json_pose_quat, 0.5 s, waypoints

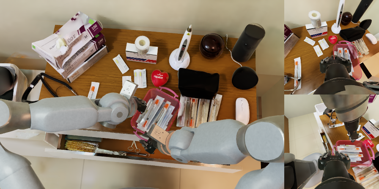R 320 3 72, 23 44 -87, 89 -46 1, 19. L 467 1 61, 36 -31 -88, -46 -88 11, 6. Camera 86 -5 1305, 31 1 -95, 3 -100 0
{"right": {"position": [0.320, 0.003, 0.072], "rotation": [0.131, -0.825, -0.503, -0.221], "gripper": 0.019}, "left": {"position": [0.467, 0.001, 0.061], "rotation": [0.111, 0.944, -0.220, 0.218], "gripper": 0.006}}

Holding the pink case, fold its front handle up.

{"right": {"position": [0.319, 0.004, 0.062], "rotation": [0.135, -0.825, -0.502, -0.221], "gripper": 0.011}, "left": {"gripper": 0.000}}
